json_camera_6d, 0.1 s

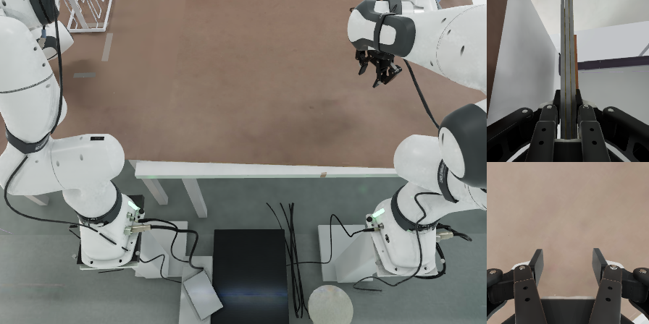R 362 -243 1028, 2 44 90, 58 73 -37, 55. L -825 -204 1075, -81 58 -10, -21 -44 -87, 18. Camera 926, -2 -43 -90
{"right": {"position": [0.362, -0.243, 1.028], "rotation": [0.815, -0.527, 0.241, 0.579, 0.728, -0.367], "gripper": 0.055}, "left": {"position": [-0.825, -0.204, 1.075], "rotation": [0.547, 0.688, -0.476, -0.207, -0.439, -0.874], "gripper": 0.018}}

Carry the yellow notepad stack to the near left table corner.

{"right": {"position": [0.362, -0.243, 1.028], "rotation": [0.815, -0.527, 0.241, 0.579, 0.728, -0.368], "gripper": 0.055}, "left": {"position": [-0.833, -0.202, 1.076], "rotation": [0.554, 0.687, -0.469, -0.210, -0.430, -0.878], "gripper": 0.000}}
